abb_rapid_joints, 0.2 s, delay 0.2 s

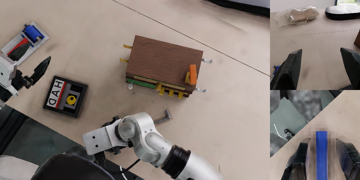R joints -62 -25 70 -17 -1 33 69, 131 56 18, -39 36 -85, 65 76 3, 37. L joints 50 60 24 -32 -60 -15 0, 225 280 140, 97 -9 -20, -9 -100 1, 54. Camera 146 -27 832, 17 10 -98, 50 -87 0
T_ROB_R: MoveAbsJ [-62.1,-24.9,70.0,-17.0,-1.3,32.7,69.4], vmax, fine, tool0;
T_ROB_R: g_MoveTo 37.0;
T_ROB_L: MoveAbsJ [50.3,59.9,23.7,-32.2,-60.4,-15.0,-0.1], vmax, fine, tool0;
T_ROB_L: g_MoveTo 53.7;

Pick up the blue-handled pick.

T_ROB_R: MoveAbsJ [-61.6,-25.1,70.4,-17.2,-1.6,32.8,69.1], vmax, fine, tool0;
T_ROB_R: g_MoveTo 36.5;
T_ROB_L: g_MoveTo 54.4;
